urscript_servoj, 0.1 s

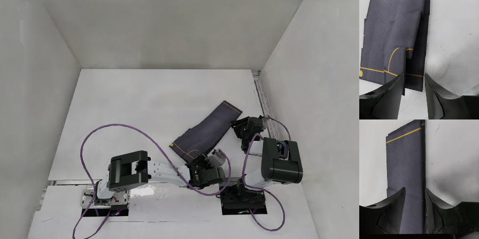R joints -10 87 20 35 -4 53, 350 -327 44, 84 -8 -54, -50 -53 -69, 31. L joints -87 117 74 -15 -46 -21, 148 -122 50, 74 -30 -61, -60 -70 -39, 31. Camera -133 8 955, 49 -4 -87, -3 -100 3
servoj([-0.1683, 1.5175, 0.3419, 0.6119, -0.0648, 0.9267]) # right
rq_move(163) # right
servoj([-1.5161, 2.0359, 1.2977, -0.2679, -0.8010, -0.3595]) # left
rq_move(163) # left

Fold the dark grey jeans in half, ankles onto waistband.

servoj([-0.1656, 1.5098, 0.3688, 0.6098, -0.0693, 0.9229]) # right
rq_move(161) # right
rq_move(161) # left
